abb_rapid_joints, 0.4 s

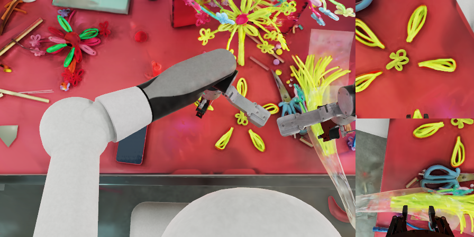R joints 93 63 -112 -103 5 23 68, 379 -289 133, 0 0 -100, 96 28 0, 38. L joints -72 5 97 -59 5 28 -72, 447 1 50, 0 0 -100, -88 48 0, 23. Camera 115 63 1138, 26 2 -97, 6 -100 0
T_ROB_R: MoveAbsJ [93.4,63.4,-111.6,-102.6,5.5,23.1,68.4], vmax, fine, tool0;
T_ROB_R: g_MoveTo 37.7;
T_ROB_L: MoveAbsJ [-72.1,5.1,97.0,-59.3,4.8,28.0,-71.8], vmax, fine, tool0;
T_ROB_L: g_MoveTo 23.4;

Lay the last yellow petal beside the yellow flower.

T_ROB_R: g_MoveTo 38.2;
T_ROB_L: MoveAbsJ [-66.9,-7.1,94.3,-41.6,3.4,34.9,-68.2], vmax, fine, tool0;
T_ROB_L: g_MoveTo 13.9;
